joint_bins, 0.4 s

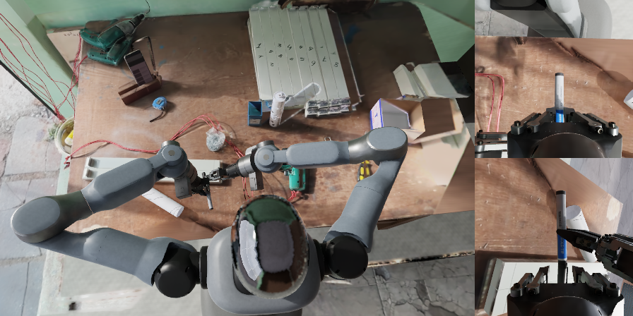R joints -149 -56 101 117 -24 10 -19, 329 160 110, 2 78 -63, -21 62 76, 34. L joints 111 24 -76 -129 -5 -27 61, 272 158 105, -10 -26 -96, -13 96 -25, 13. Camera -28 53 1201, 37 -1 -93, -6 -100 -1

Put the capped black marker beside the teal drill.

128 129 128 128 127 129 129 98 128 128 128 128 127 128 128 0
